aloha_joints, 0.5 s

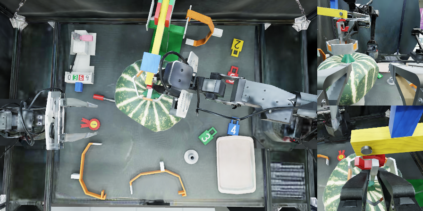R joints -12 -9 13 -2 25 1, 108 15 322, 20 84 -50, 98 -22 2, 8. L joints 3 -55 69 3 -15 -3, 10 172 295, 2 -100 1, -100 -2 2, 63. Camera 0 -2 853, 9 0 -100, 1 -100 0
[0.047, -0.957, 1.208, 0.046, -0.263, -0.049, 1.00, -0.213, -0.159, 0.226, -0.040, 0.439, 0.025, 0.12]

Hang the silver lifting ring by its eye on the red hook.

[0.047, -0.957, 1.208, 0.046, -0.263, -0.049, 1.00, -0.210, -0.157, 0.258, -0.043, 0.371, 0.023, 0.00]
